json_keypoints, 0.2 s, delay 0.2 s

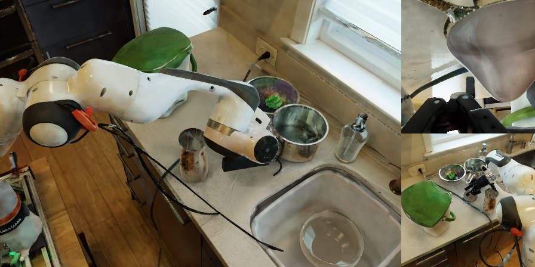R 693 -75 52, 17 79 -59, -96 27 9, 50. Camera 236 -734 907, 33 58 -74, 87 -50 -1
{"arm": {"points": [673.2, -169.8, 122.7, 727.0, -84.6, 48.7, 659.7, -65.4, 55.3]}}

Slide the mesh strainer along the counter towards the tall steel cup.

{"arm": {"points": [662.9, -184.4, 111.3, 708.6, -96.1, 35.6, 640.6, -82.2, 42.9]}}
